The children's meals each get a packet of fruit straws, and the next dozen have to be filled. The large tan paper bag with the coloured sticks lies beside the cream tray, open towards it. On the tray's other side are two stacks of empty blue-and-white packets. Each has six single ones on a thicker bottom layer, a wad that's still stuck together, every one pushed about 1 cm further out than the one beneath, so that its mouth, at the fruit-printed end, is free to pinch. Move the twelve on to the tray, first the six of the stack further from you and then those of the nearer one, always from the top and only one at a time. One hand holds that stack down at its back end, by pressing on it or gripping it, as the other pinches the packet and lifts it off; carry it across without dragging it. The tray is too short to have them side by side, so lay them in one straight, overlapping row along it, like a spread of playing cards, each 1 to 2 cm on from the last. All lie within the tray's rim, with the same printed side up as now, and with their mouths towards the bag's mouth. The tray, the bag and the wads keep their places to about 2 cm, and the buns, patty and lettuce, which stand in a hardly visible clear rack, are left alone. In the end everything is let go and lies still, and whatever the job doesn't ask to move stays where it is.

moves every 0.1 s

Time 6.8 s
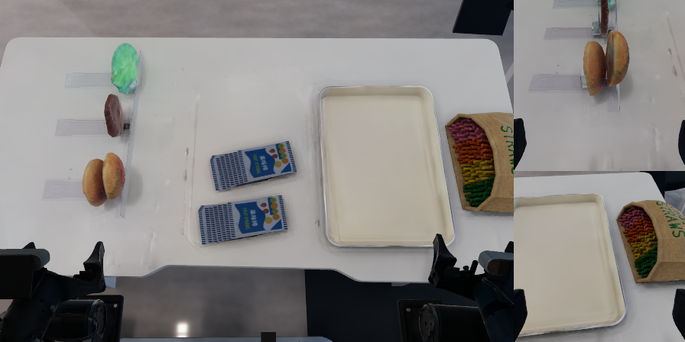C569 R580671283506556583599504490100 L422669285499562578600500502100

R503492500500502497500 L499496501502497499460
R507484501500503494500 L498492502503493498460
R506478509495499491500 L502490508500494495460
R503476516490493489500 L508489514498498493460
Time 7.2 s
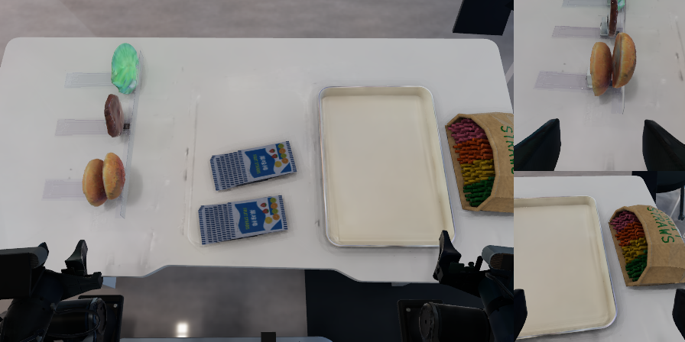C569 R582667284510558581599498490100 L421669285496563578600497508045

R501478524486489488500 L513489521495502491460
R500480528485487488500 L516489524494504490464
R500484532485486489500 L517490526494504489480
R499487535485485489500 L517491527494503489500
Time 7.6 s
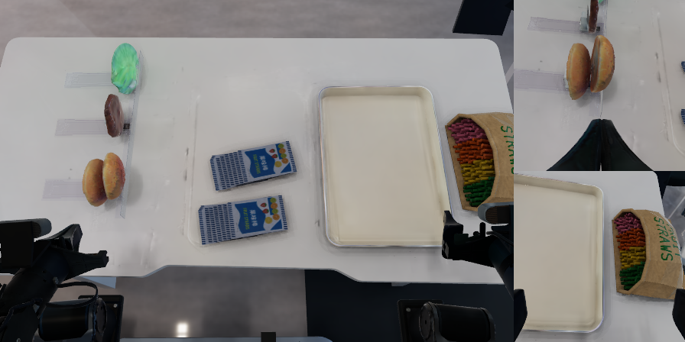C569 R583661292507570571599486505100 L426667292506570572599488504000

R496491536486483490500 L516493527494503489500
R494494536487482491500 L516493528494503489500
R489497535488481493500 L516495528494503489500
R486499535489480493500 L517496528494504489500
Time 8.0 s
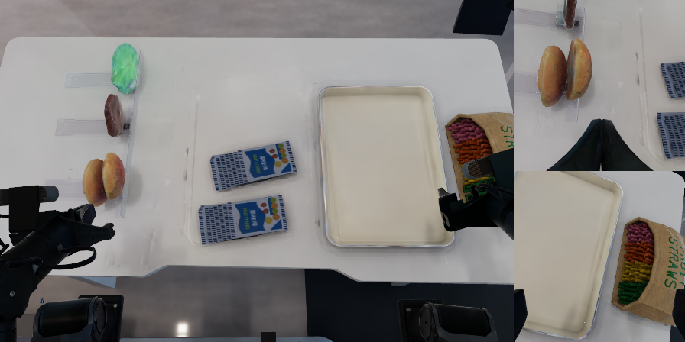C569 R581659304501580560594479526100 L431666300516575564597477502000

R481501533490479493500 L519497527494503489500
R478503532491478494500 L520498526494504489500
R475506530491478494500 L521499525495505490500
R473507529491478495500 L522501524495505490500
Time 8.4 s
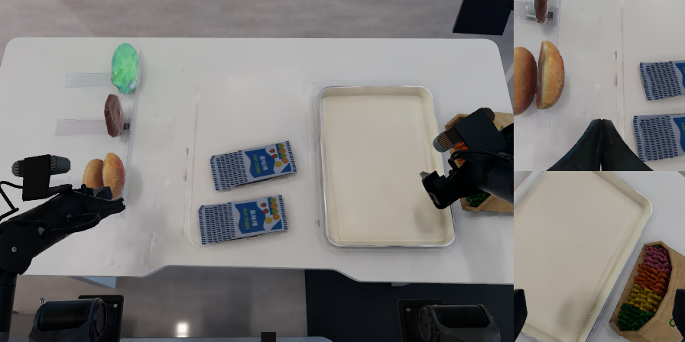C569 R575661314494587549583477550100 L437667307527578556594467501000

R470509528492478495500 L523502522495505491500
R469510526492478495500 L524503522494505491500
R467512524493478495500 L524503521494505492500
R466512522494478495500 L524504520494505492500
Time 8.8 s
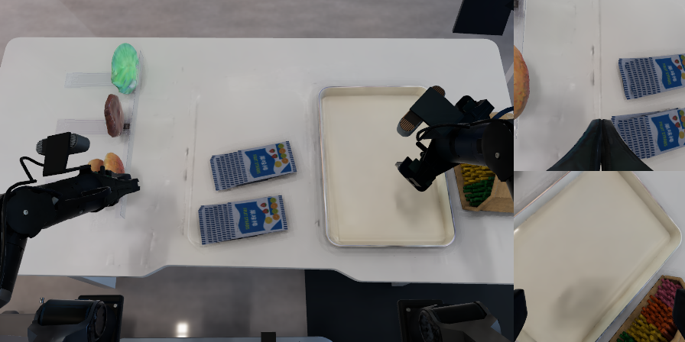C569 R565665323488592538567480571100 L444670313537580548591459499000

R465514520494479496500 L525506519495505493500
R464515518494480496500 L525507518495504493500
R464516516494480496500 L525508517495504493500
R463517515494480496500 L525508516494504493500
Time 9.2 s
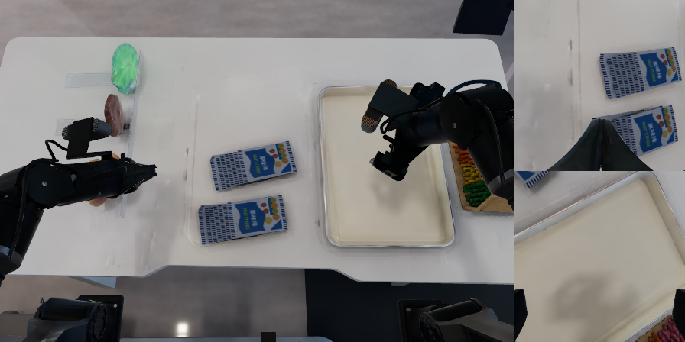C569 R554671329485595528549483586100 L451673318544581539588453498000

R464518513495480496500 L526509515494503494500
R464520511495481497500 L526510514494503494500
R464521509495481497500 L525511514494502494500
R464521509495482497500 L525512514494502495500
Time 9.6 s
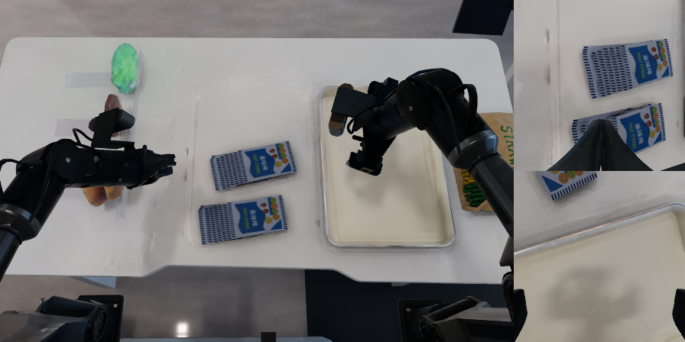C569 R543678333484597517529488595100 L459679322550581530585448500000

R465523509495482497500 L525513513494502495500
R466524508495482497500 L524514512494502496500
R467526507495483497500 L523516512494501496500
R468527506495483497500 L522517511494500496500
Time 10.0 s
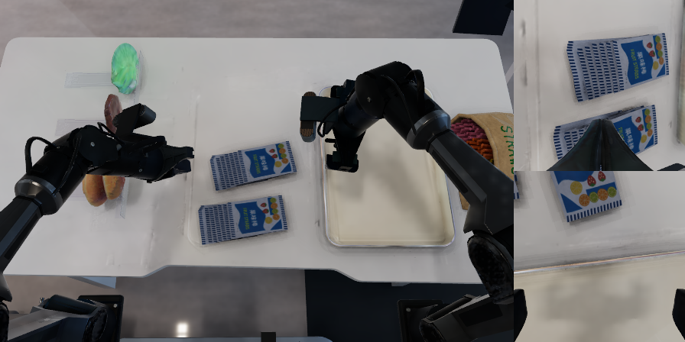C569 R533687336486599508510493599100 L466685325553582522584445503000

R471528505495484497500 L523521512493500496500
R473528505495485497500 L525524513492499496500
R477528504495486497500 L523525513492498497500
R481525504496488498500 L519523512493498497500
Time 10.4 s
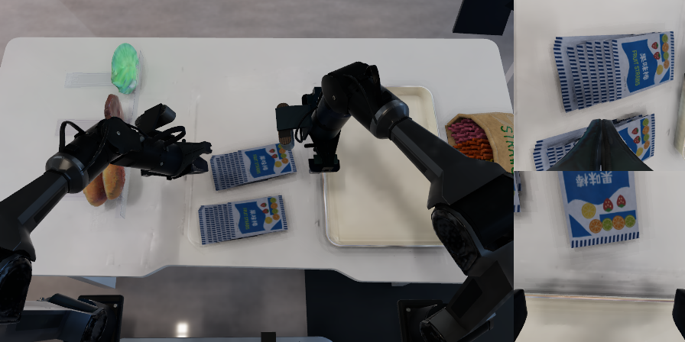C569 R526696338488599501495499600100 L472692327555582515582444508000

R485520503497490499500 L515519510494498498500
R488516503497493499500 L512516509496498498500
R490513504498494499500 L510513508497498498500
R491511503498495500500 L508511507497498499500
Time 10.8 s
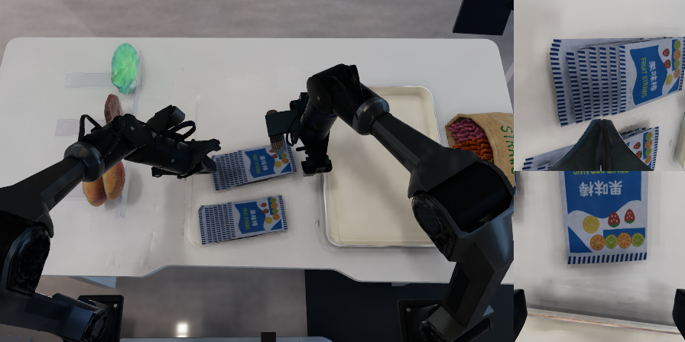C569 R522703339490599496487503599100 L475699329556582511581443514000

R493509503499496500500 L507509506498498499500
R494508503499496500500 L506508505
R494507503499496500500 L505507505498498499500
R494507503499496500500 L505507505
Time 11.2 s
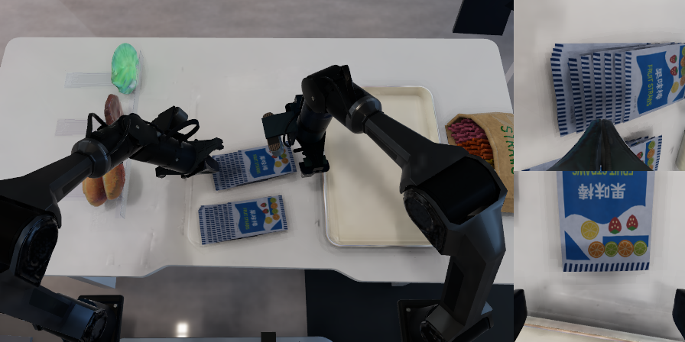C569 R521706339492599494483504598100 L476702331555583510581444517000

R495507503499497500500 L505508505498498499500
R496504502 L505505504
R496502501 L504502503
R497500501 L504500502
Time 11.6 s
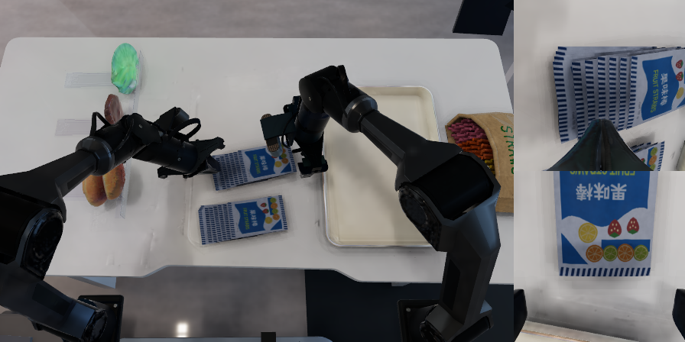C569 R520708340492599493482506598100 L476704331555583510580444520000

R497499501 L503500502
R497499501 L503499502
R497499501 L503499502
R497499500 L503499502
L502500501
hold
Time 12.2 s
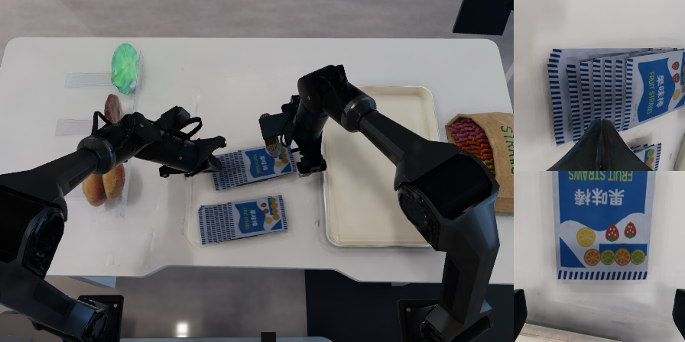C569 R520708340492599493481505598100 L477704332556582510580443520000

hold
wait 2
R500503500500500500492 L499504500
R499505500500500500492 L497507500
R498510500500500500495 L495514499
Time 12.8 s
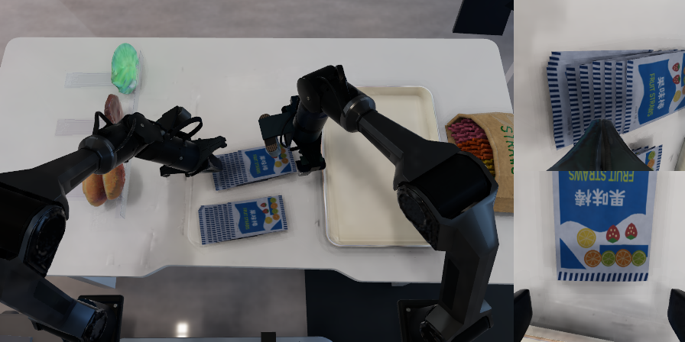C569 R519708340492599493481506598093 L477705332556582510580443519000

R498514501 L493519498
R498512500 L493516497
R499511500 L493516497499500500500
R500509500 L494515498
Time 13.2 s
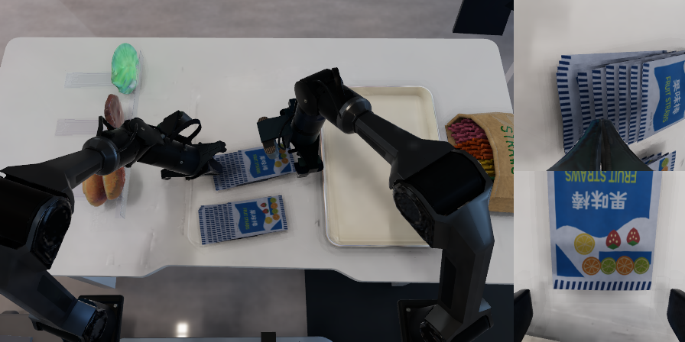C569 R519711340492599492480506598092 L477709332557582510580442517000

R500509500 L494515497
R500508499 L494514497
R501508499 L494512497
R501507499 L494512497
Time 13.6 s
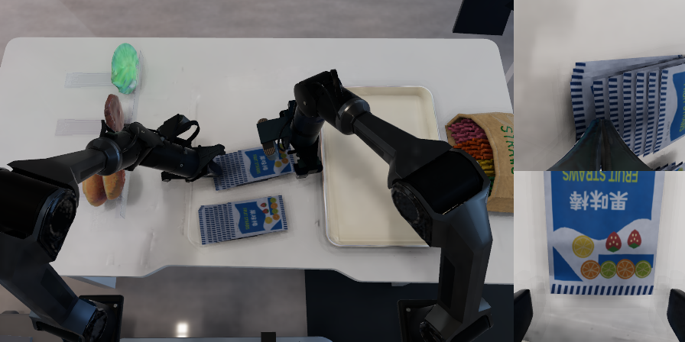C569 R519713340492599492480506598092 L476712333556582511580443517000

R501507499 L493511496498500501500
R501508499 L492511496
R501507500 L492508496
R501505500 L493507496
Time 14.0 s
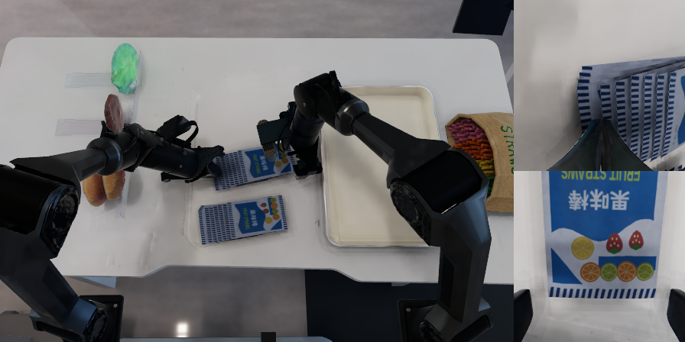C569 R519714340492599492480506598092 L476714333557582511580442516000

R501504499 L493507495
R501503500 L494507494497499501500
R501503500 L494507495497499501500
R501503500 L494507494497499501500
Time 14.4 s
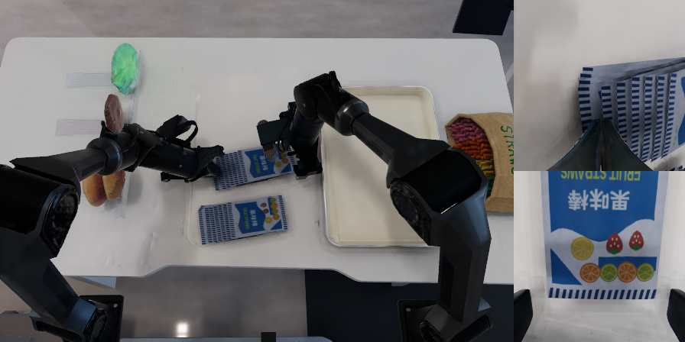C569 R519714340492599492480506598092 L476714333557582511580442516000

R501503499 L494506494
L495506495
L496505495
L497505496
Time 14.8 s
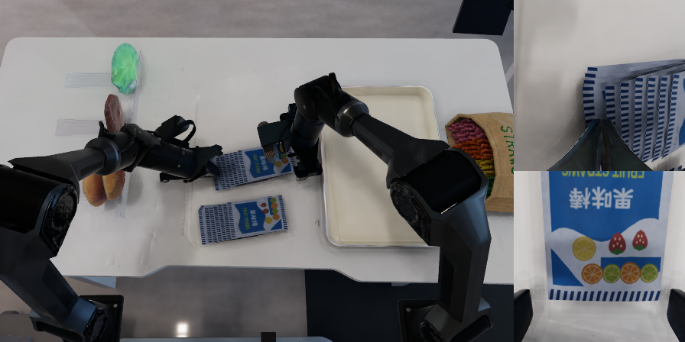C569 R519715340492599492481506598092 L475714333557581511579442518000

L498504497
L498503497
L499503497
L499503498
L499503498
L499503497
L499502497
L499502498
L499503498
L499503498
L499503498
R500499502500501500495 L499503498
R500498503500501500495 L499502497
R499498503500501500490 L499502498
R499498503500500500490 L499503498
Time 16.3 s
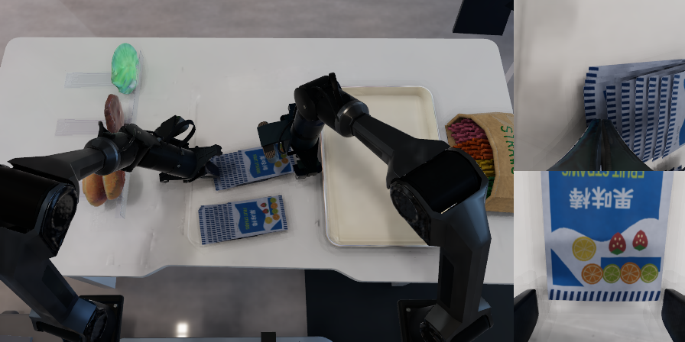C569 R519715340492599493481506598082 L475714333557581511579442518000

R499498503500500500490 L499503497
R499499503500500500490 L499502498
R499499503500500500490 L500502498
R499499502500500500490 L500502498
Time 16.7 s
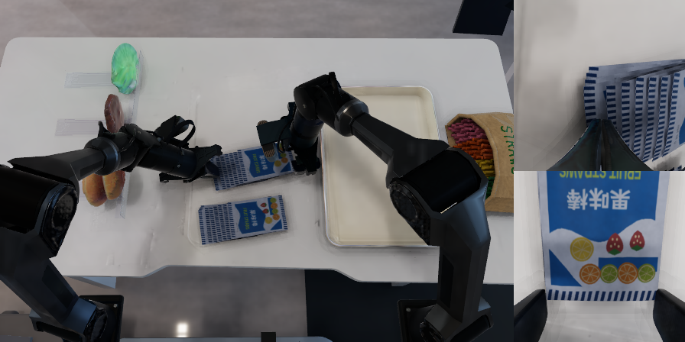C569 R518715340491599493481505598072 L475714333557581511579442518000

R501496501500500500490 L499503498
R502492501499500500495 L499503498
R509482502499501500495 L499503498
R515474504500502499495 L499503497
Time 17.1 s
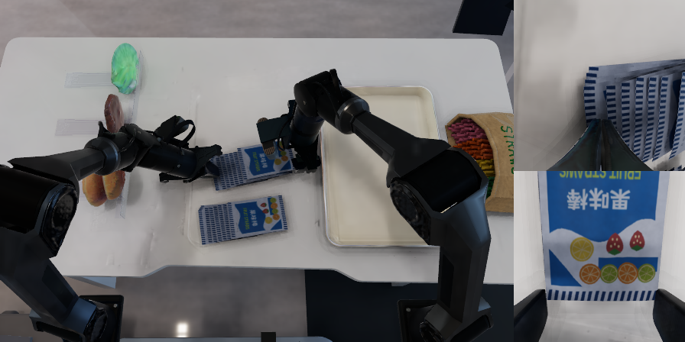C569 R519712341491599492481506598072 L475714333557581511579442518000

R526473508500504499505 L499502498
R534476511501504499500 L499502497
R541484513501504498500 L500503497
R543491513501503498500 L499503498
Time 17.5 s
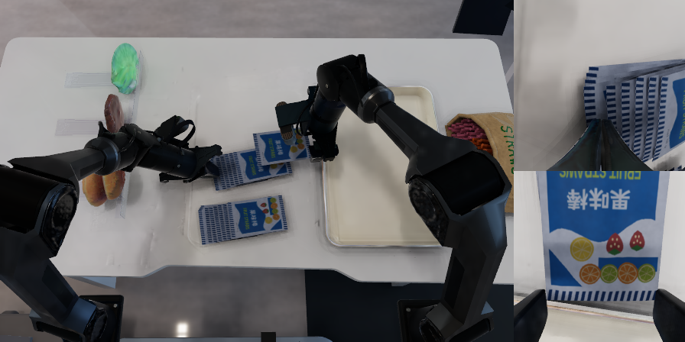C569 R527706344491599493486505599072 L475714333557581511579442518000

R545496511500503497500 L499502498
R546499510499503497500 L500502497
R547500509499503497500 L500503497
R547499509499503497500 L499503498
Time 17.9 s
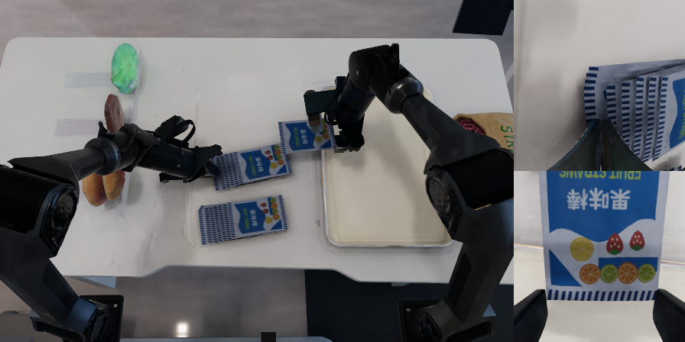C569 R541705349491599494492505600072 L475714333557581511579442518000

R546499509500503497500 L499503497
R546499509501503497500 L500502497
R546499509501503497500 L500502497
R546499509502503497500 L500503497
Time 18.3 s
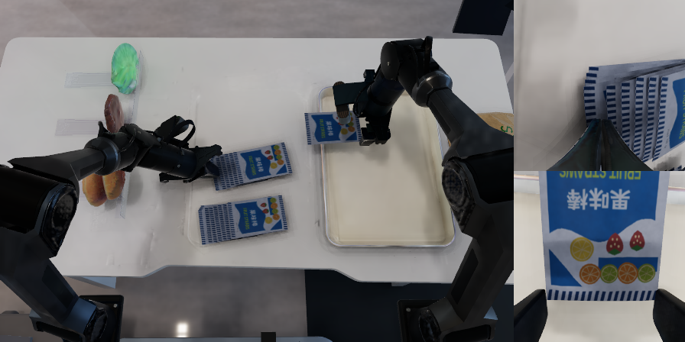C569 R555705352492600495497505600072 L475714333557581511579442518000

R544501509501502497500 L500503498
R542503510501502497500 L500502497
R537509509500502497500 L500502497
R530515508499502497500 L499502497
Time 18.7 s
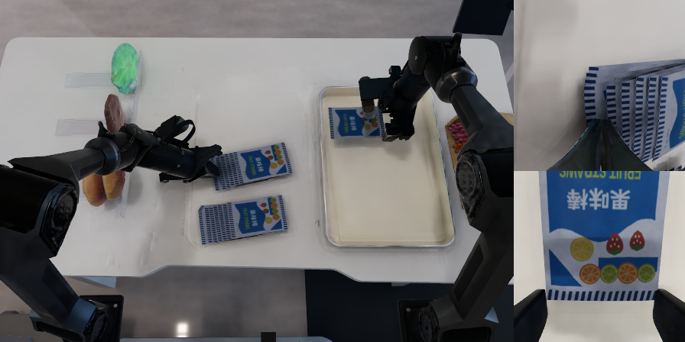C569 R566706355493600496500504600072 L475714333557581511579442518000

R523516507499502498500 L500502497
R517516506 L500503497
R513514505 L499503498
R510512505 L500502497
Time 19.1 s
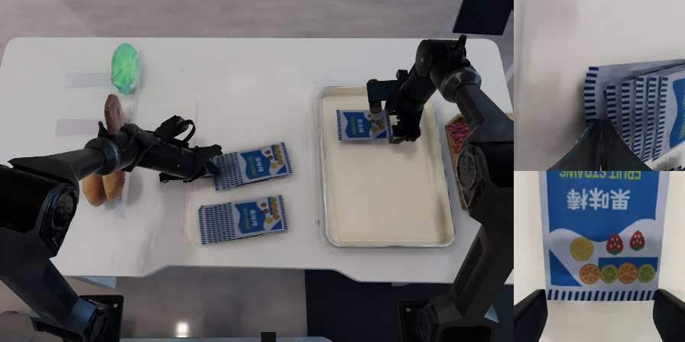C569 R571711356494600494502506600072 L475714333557581511579442518000

R508512503 L500502497
R507512501 L500503497
R507512499 L499503497
R507512499 L499502497
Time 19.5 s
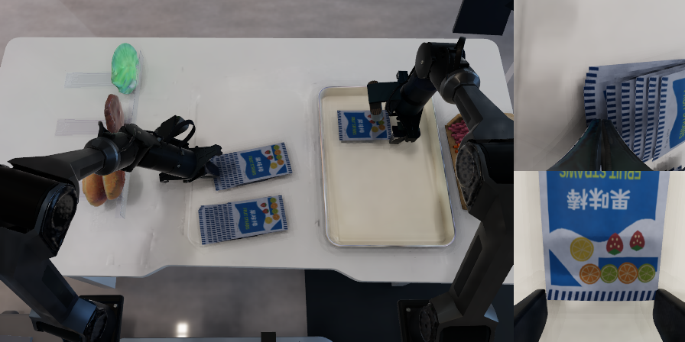C569 R572714357494600495502505600072 L475714333557581511579442518000

R506513498 L500502497
R505510498 L500503497
R505507498 L500503497
R505505498 L499502497
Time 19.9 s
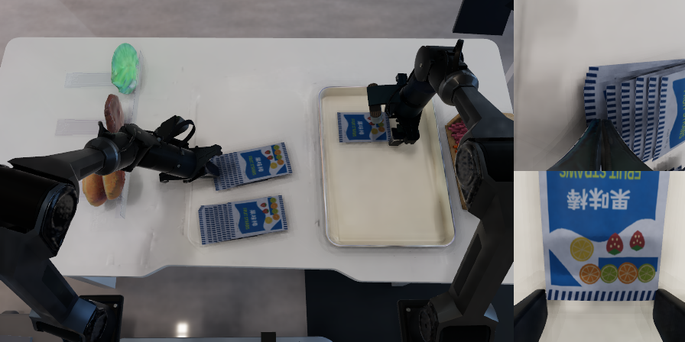C569 R572716357494600495502505600072 L475714333557581511579442518000

R505504498 L500503497
R505504498 L500503497
R504504498 L499502498
R504503499 L500502497
R503502499 L500502497
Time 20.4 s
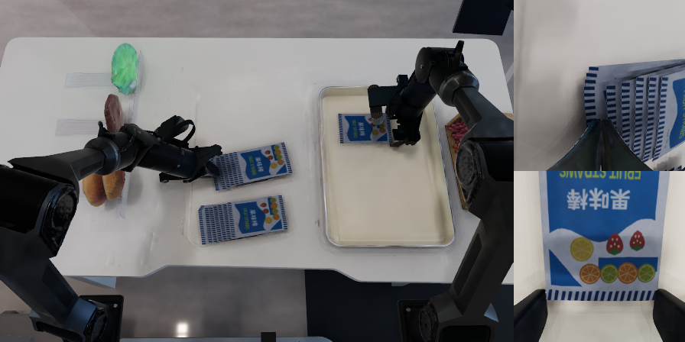C569 R573717356494600495502506600072 L475714333557581511579442518000

R502501499 L499503498
L500503498
L500502497
L499502497
L500502497
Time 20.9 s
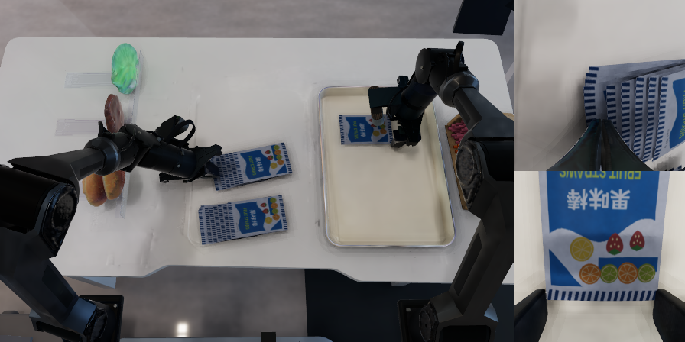C569 R574717356495600494502506600072 L475714333557581511579442518000

R498494500500500499515 L500503497
R496489499500500499515 L500502498
R487482497500499500509 L500502497
R478474495500498501500 L500503497
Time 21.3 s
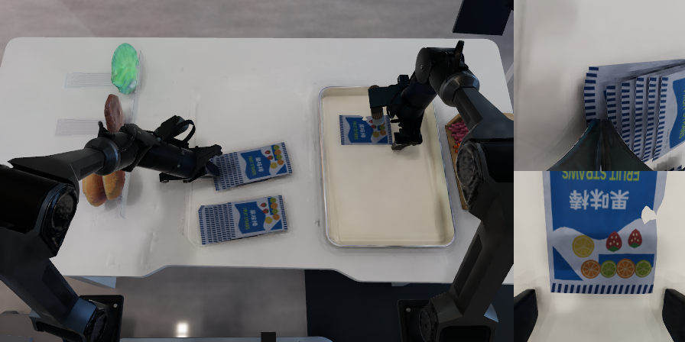C569 R573715356496600494501506600085 L475714333557581511579442518000

R468473492500497501500 L500503497
R463475490500496502500 L500502497
R460481489500497502500 L499502497
R459486487499497502500 L500503497
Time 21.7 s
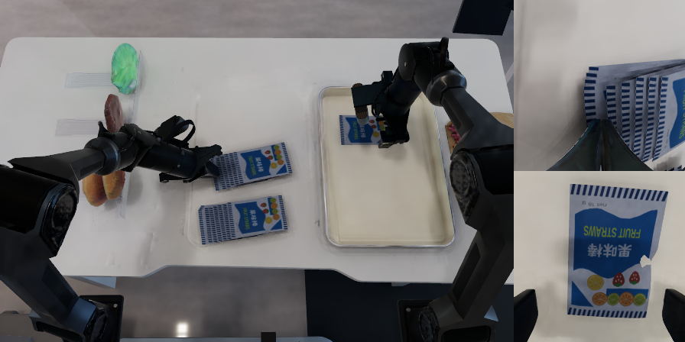C569 R563709354496600495496504600085 L475714333557581511579442518000

R457491485499497502500 L500503497
R457494484498497503500 L500502497
R457496483498497503500 L500502497
R457496484498497503500 L500503497
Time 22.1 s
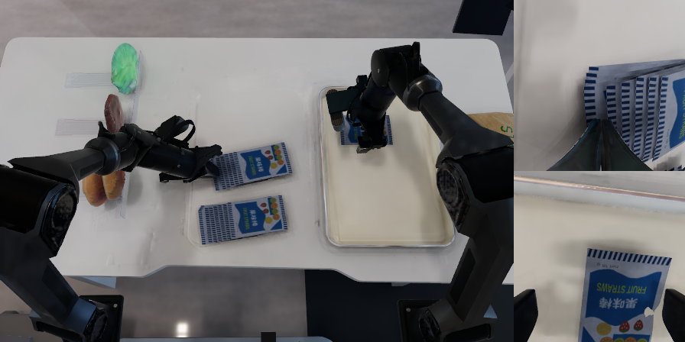C569 R550708351495600495491505599085 L475714333557581511579442518000

R457496484499497503500 L500503497
R457496484499498503500 L499502497
R457496485499498503500 L500502497
R457496485499498503500 L500502497
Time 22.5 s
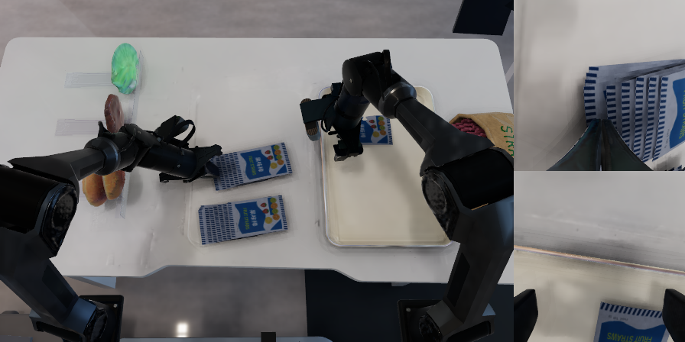C569 R538708346494600493487506599085 L475714333557581511579442518000

R457497486500497503500 L499503498
R456497488500497503500 L500503497
R459501489500498503500 L500502497
R464504491500498503500 L499502498
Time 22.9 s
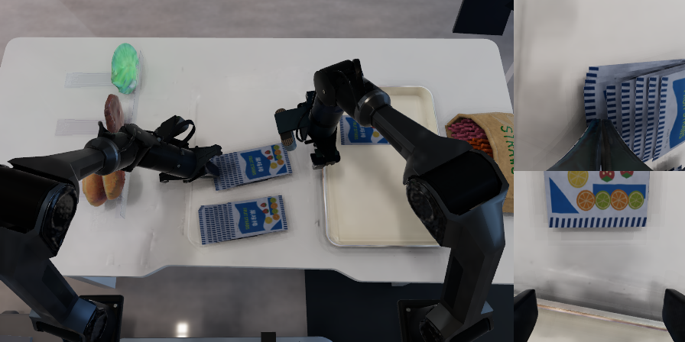C569 R526709342494600492482506598085 L475714333557581511579442518000

R470506492 L500502497
R475507496 L500503497
R479507497 L499503498
R483506498500500502500 L499502497
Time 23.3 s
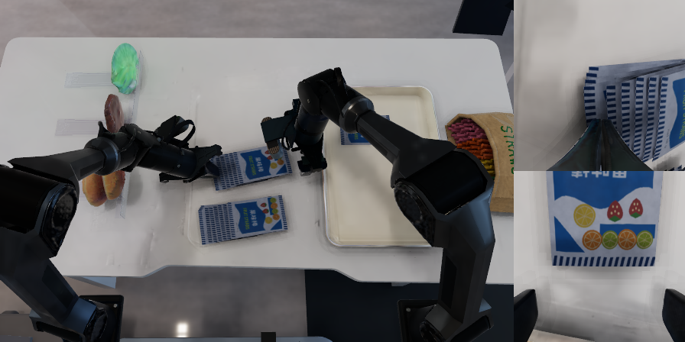C569 R521712340494599492481506598085 L475714333557581511579442518000

R485505499 L500502497
R487505499 L500503498
R487504499 L500503498
R487504499501501503500 L500502497
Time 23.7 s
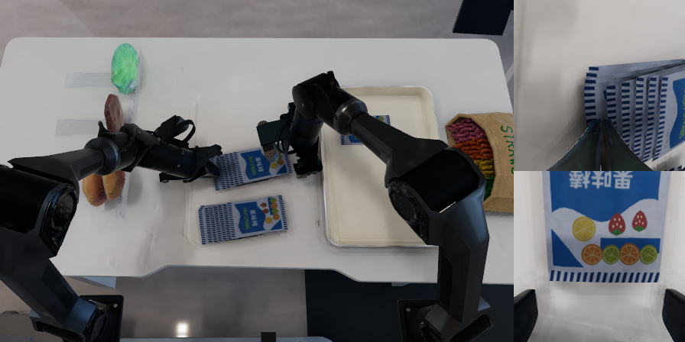C569 R519715340494599492480506598085 L475714333557581511579442518000

R488505499 L500502497
R490504498 L500503497
R492503497 L500502498
R494501496 L500502497
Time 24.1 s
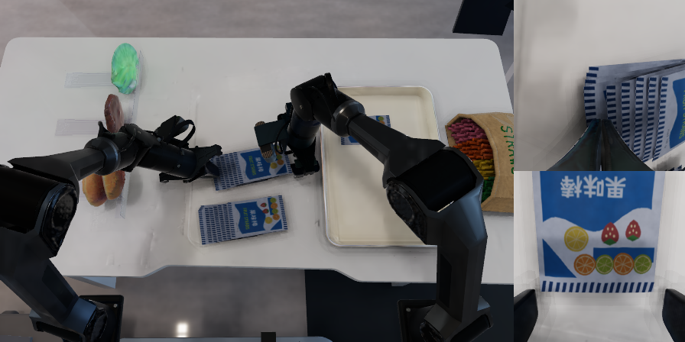C569 R518716341493600494480505598085 L475714333557581511579442518000

R494501496 L500502497
R494500496 L499503497
R494500496 L500503497
R495500497 L500503497
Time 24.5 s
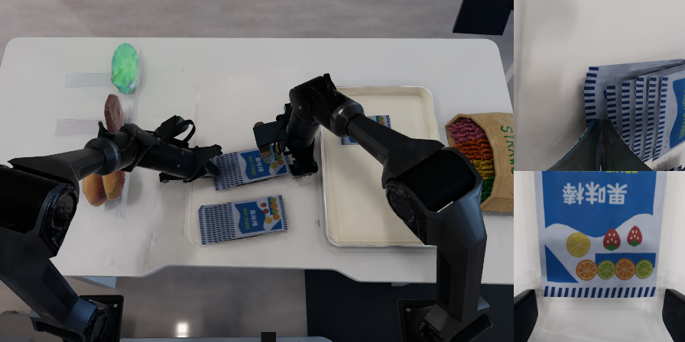C569 R517716340492599493480505598085 L475714333557581511579442518000

R497500498 L500502497
L500502497
L500502497
L500502497
L500503497
L499503497
R501500501500500500495 L500502497
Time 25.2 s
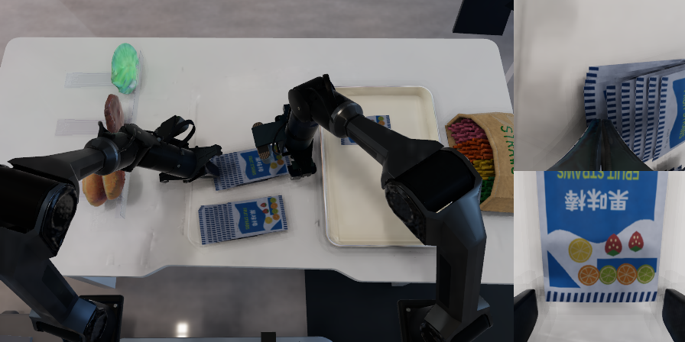C569 R516716340491599493481505598084 L475714333557581511579442518000

R502500501500500500495 L500502497
R501500501500500500490 L500502497
R501500501500500500490 L500503497
R501500501500500500490 L500503497
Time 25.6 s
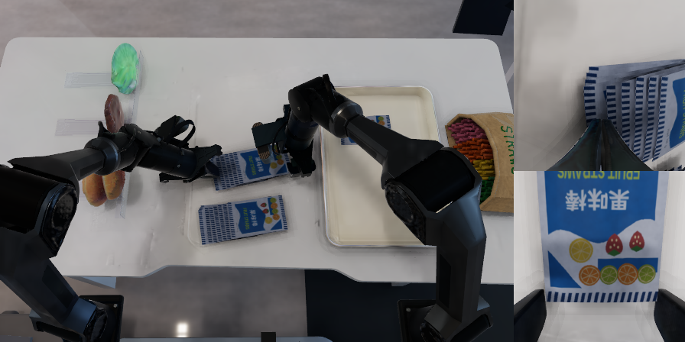C569 R516716340491599493481506598073 L475714333557581511579442518000

R501500501500500500490 L500502497
R502495501500500500490 L500502497
R503491501500500500495 L500502497
R509481503500501499495 L500502497
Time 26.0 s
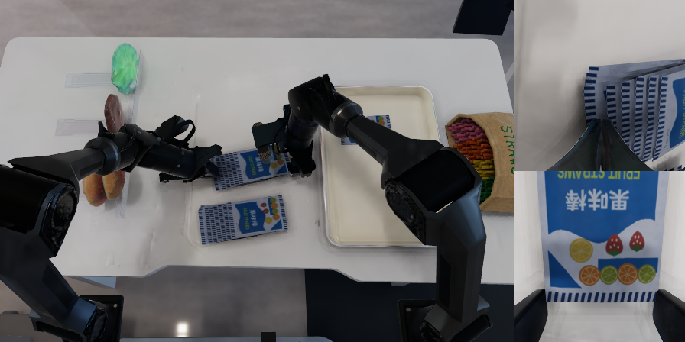C569 R516715340491599493481506598072 L475714333557581511579442518000

R515471505500502499495 L500503497
R526467508500503499505 L500503497
R534470511501504499500 L500502497
R541479512501504498500 L500502497
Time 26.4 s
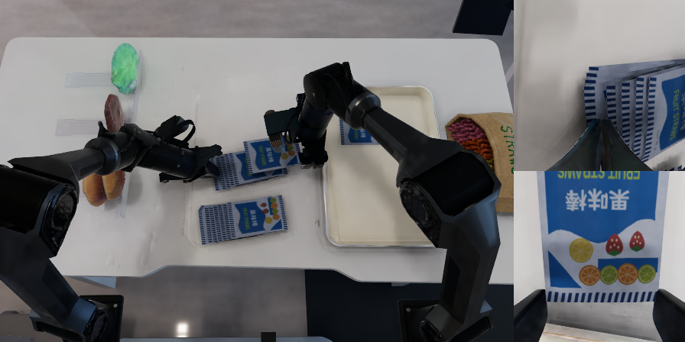C569 R523708342491599493485506599072 L475714333557581511579442518000

R544486512501503498500 L500502497
R547492510500503497500 L500503497
R548496509500502497500 L500502497
R548497508500503497500 L500502497
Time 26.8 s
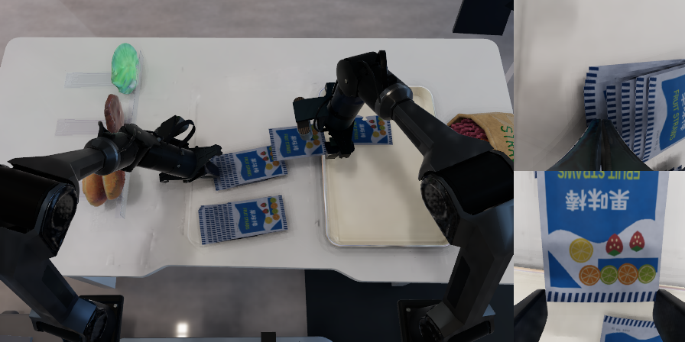C569 R535706345491599494490505599072 L475714333557581511579442518000

R548496508500503497500 L500502497
R547496509500503497500 L500503497
R547496510500502497500 L500502498
R547496509500502497500 L500502497
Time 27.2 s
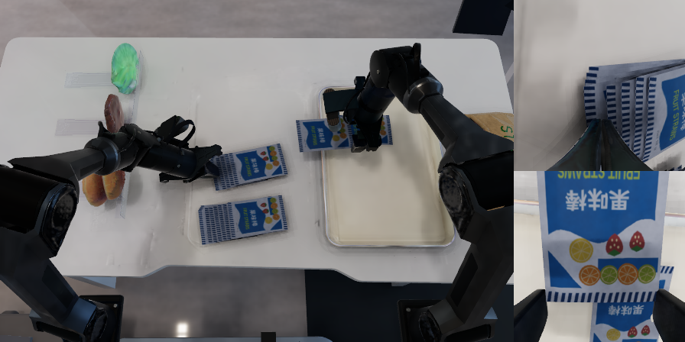C569 R549706349492600494495505600072 L475714333557581511579442518000

R548496508500502497500 L500502497
R546497508500503497500 L499503498
R544499508500503497500 L500502497
R538505507500502497500 L500502497
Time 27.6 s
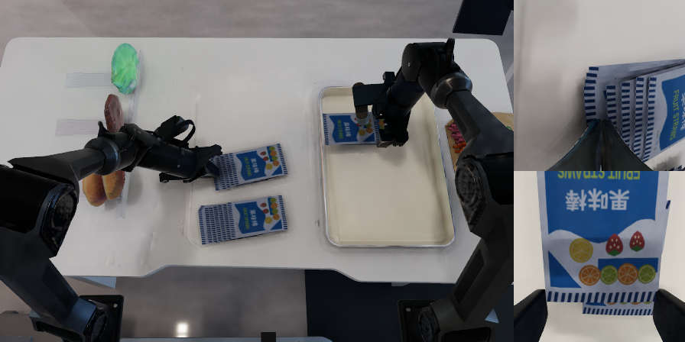C569 R564706351493600495500505600072 L475714333557581511579442518000

R532510506499501497500 L500503497
R525511506500501497500 L500503497
R518512505 L500502497
R513511505 L500502497
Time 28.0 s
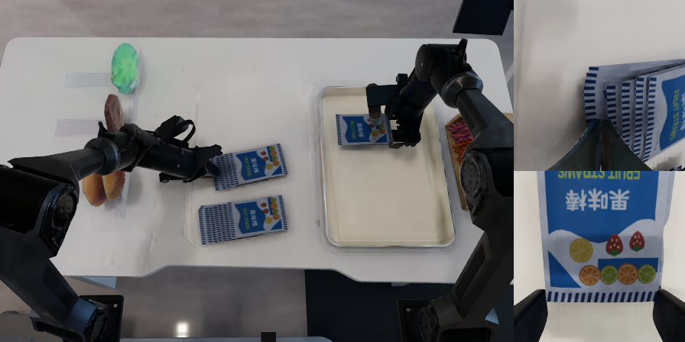C569 R570710352494600494502506600072 L475714333557581511579442518000

R511511503 L500503497
R509511501 L500503497
R509510500 L500502498
R508510500 L500502497
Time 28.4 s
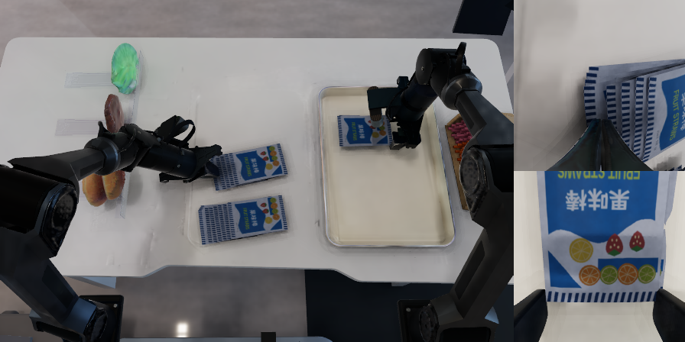C569 R572713353494600494502506600072 L475714333557581511579442518000

R507509500 L500502497
R507510500 L500503497
R506507500 L500503497
R506504500 L500502497
